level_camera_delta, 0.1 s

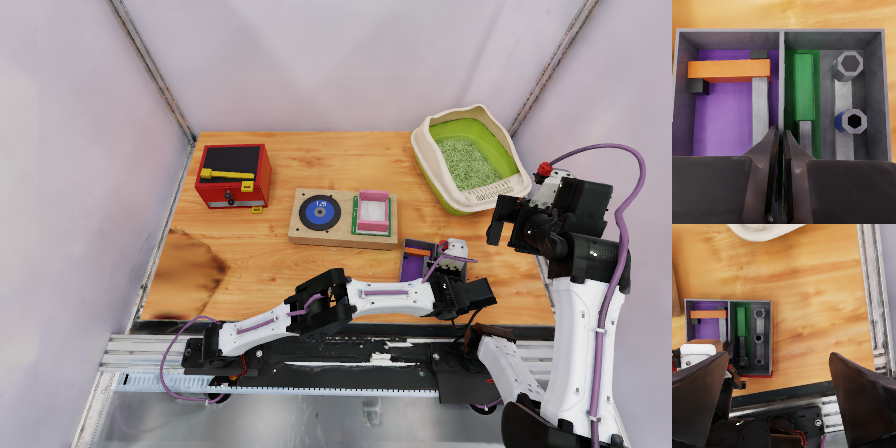R 365 598 320, 13 71 69, 98 0 -19, 86. L 253 819 320, 17 56 81, 98 2 -21, 4. Camera 854, -1 86 50, 100 2 0

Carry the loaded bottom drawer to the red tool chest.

R500500500500500500501 L498454502501500502496
